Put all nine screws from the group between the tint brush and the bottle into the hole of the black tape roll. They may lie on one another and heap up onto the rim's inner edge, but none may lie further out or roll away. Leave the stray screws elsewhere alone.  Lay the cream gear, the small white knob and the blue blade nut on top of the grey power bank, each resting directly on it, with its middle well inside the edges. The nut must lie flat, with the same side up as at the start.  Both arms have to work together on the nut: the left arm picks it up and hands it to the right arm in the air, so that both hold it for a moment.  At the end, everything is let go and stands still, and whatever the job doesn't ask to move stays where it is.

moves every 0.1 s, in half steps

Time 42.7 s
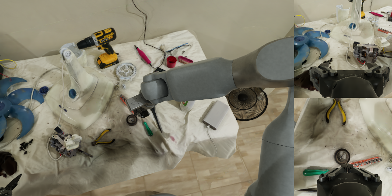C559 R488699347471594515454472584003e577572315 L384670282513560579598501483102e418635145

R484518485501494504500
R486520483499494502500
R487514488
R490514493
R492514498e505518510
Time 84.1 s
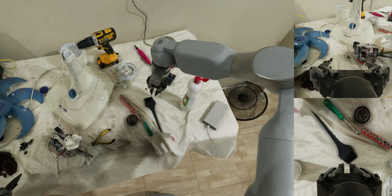C559 R512699374489599502407489536014e584590322 L384670282513560579598501483102e418635145

R538506549501490490500
R531510538500492492500
R525512528498492493500
R522510523497494495500
R515508519499496496500e500522506
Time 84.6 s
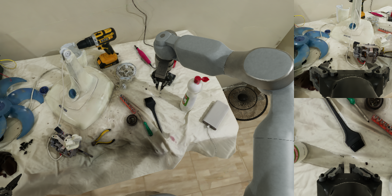C559 R519701382496600501404496529014e581593323 L384670282513560579598501483102e418635145

R511504512e505520506
R501508504500496500500
R503510505499494498500
R503512505499496498500
R503510505499496496500
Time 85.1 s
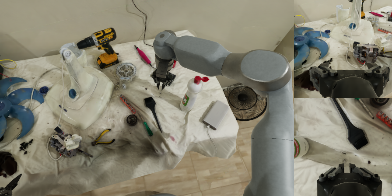C559 R520703384498600500403498525014e580596324 L384670282513560579598501483102e418635145

R503510503
R503512503499496496500
R505510504
R502506501e503514503
Re508512502
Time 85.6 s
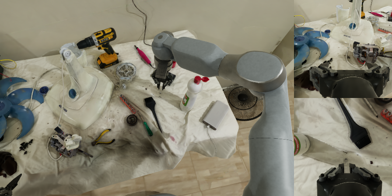C559 R521705384500600500403500523014e579598325 L384670282513560579598501483102e418635145

hold
hold
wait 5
R502512501
R506524502
R504528499
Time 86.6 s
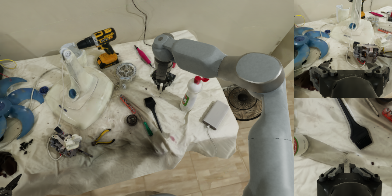C559 R521708384500600500403500523014e579600325 L384670282513560579598501483102e418635145

R504524501
R500512500500498500492
R500504500500498500491
R499502498500498500495e506508502
hold
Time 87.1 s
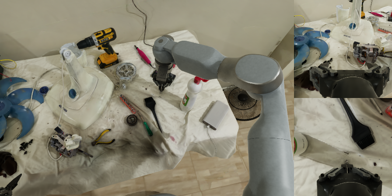C559 R522710385500600500403500522003e579602326 L384670282513560579598501483102e418635145

hold
hold
hold
R500486500
R500470500
R499442504
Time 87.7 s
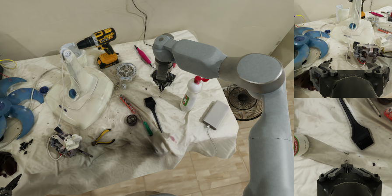C559 R522706384500600499402500522003e580600325 L384670282513560579598501483102e418635145

R499428504
R498452506
R499482504
hold
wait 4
R483498480500514506500
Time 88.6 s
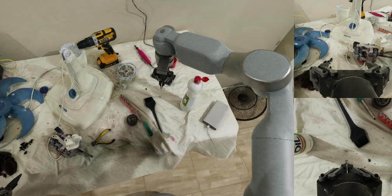C559 R521699384499600500403499525003e582596324 L384670282513560579598501483102e418635145

R466500461499526510500
R455498447499528512500
R451498446500530515500
R452498444500532515500
R452500442499530512500
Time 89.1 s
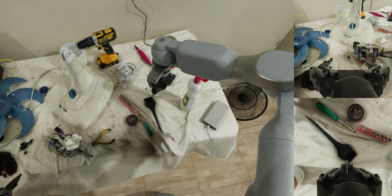C559 R510699371488599502415489552003e588595323 L384670282513560579598501483102e418635145

R450498442499530512500
R450498444500530515500
R452498444500530515500
R452500442498530514500
R452500442499530512500
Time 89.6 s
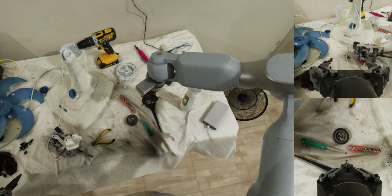C559 R497698358477597507437480575003e592595322 L384670282513560579598501483102e418635145

R452500442500532513500
R454502443500530513500
R463506450499524512500e502504501
R471504462497516510500e494490500
R485512479501512504500
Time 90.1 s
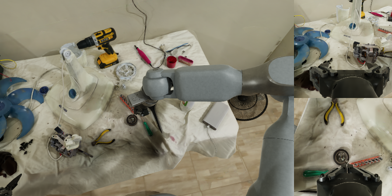C559 R488699347469594512458475587003e593597322 L384670282513560579598501483102e418635145

R486518483501510502500
R487520480499508502500e485492502
R489512488e481478501
R497512497
R500514500
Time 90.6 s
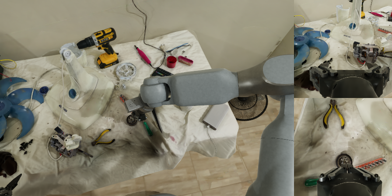C559 R485702344469594514463475589003e591596322 L384670282513560579598501483102e418635145

R500514500e482474497
R498514499e476464495
R503510505
R503512505
R499508502e478470496
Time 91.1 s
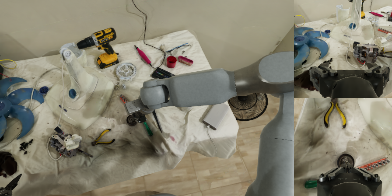C559 R485705343469594513463475589003e588592322 L384670282513560579598501483102e418635145

R499506502500502500512e479468494
R504500509502500499512
R503500505502500501508
R501500504
hold
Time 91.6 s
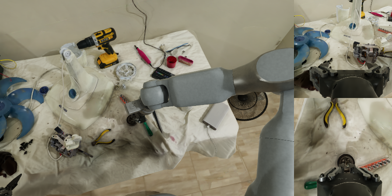C559 R485706344468594514463475589014e585589321 L384670282513560579598501483102e418635145

hold
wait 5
R505476504496514499500
R510452509492528498500
R521454529492532500500e507460483
R538474547492532500500e507460483
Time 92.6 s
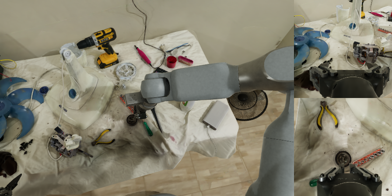C559 R489699347472595513481481596014e587585319 L384670282513560579598501483102e418635145

R536490542496520499500
R534498539496520499500
R544502542492528500500e501478490
R540502543492524500500e491468487
R544498548495522496500
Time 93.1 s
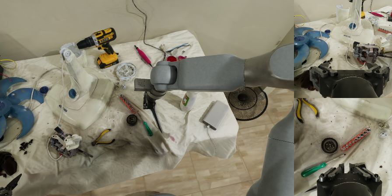C559 R499699357476596513501487599014e588579317 L384670282513560579598501483102e418635145

R547500547492528498500
R542500543494524498500e494482492
R542502543494522498500e484476491
R548498549494526498500
R545500546494524498500
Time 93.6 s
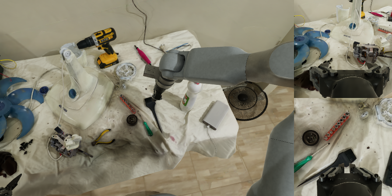C559 R511699368481597512523492597014e587577316 L384670282513560579598501483102e418635145

R537506538494522500500e480488498
R529510529494520500500e470482497
R530506532497516497500
R520504525496512499500
R516506517496510499500e471488498
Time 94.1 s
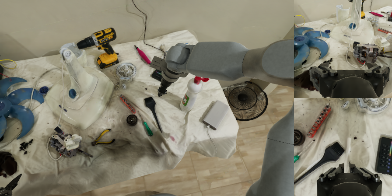C559 R518701374483598510537497593014e584576316 L384670282513560579598501483102e418635145

R508504509498506499500e460476495
R506504508501506498500
R503508505498508499500
R503512505496510501500e469494499
R503512505498508501500e463490498
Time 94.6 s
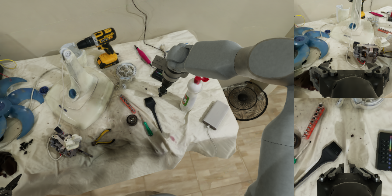C559 R519704375484598509544499590014e577573315 L384670282513560579598501483102e418635145

R506508508499506498500
R505508506499508498500
R501508504498508499500
R499504502e484496499
R498500501e484494497
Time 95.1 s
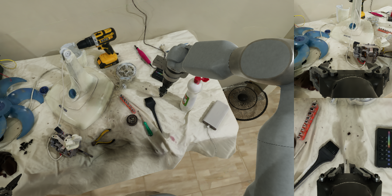C559 R520705376485599508549500587014e573573316 L384670282513560579598501483102e418635145

hold
hold
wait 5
R498512501
R499524502
R502530501
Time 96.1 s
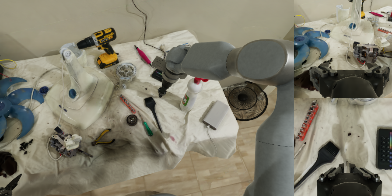C559 R520708376485599508549500587014e572574316 L384670282513560579598501483102e418635145

R502524501
R502514501500500500492
R503506503500500500492
R504504501e492496500
R504502501e492496498
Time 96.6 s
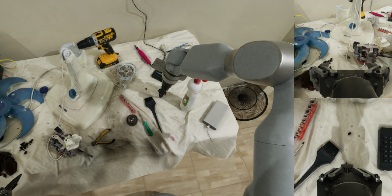C559 R519710377484598508549500587002e571575317 L384670282513560579598501483102e418635145

hold
hold
hold
R502486499
R502470499
R499444502
